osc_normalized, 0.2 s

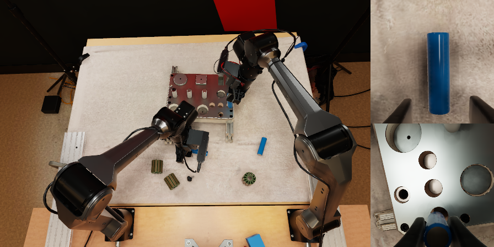R 393 -81 126, -9 30 -95, 96 -24 -17, 18. L 239 59 38, -6 -24 -97, -98 22 1, 42. Camera -5 25 870, 38 6 -92, 0 -100 -6

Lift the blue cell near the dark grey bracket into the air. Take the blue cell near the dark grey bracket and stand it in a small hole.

[0.012, 0.007, -0.019, -0.005, 0.013, 0.000, 1.00, 0.000, -0.006, -0.068, 0.000, 0.000, 0.000, 0.17]
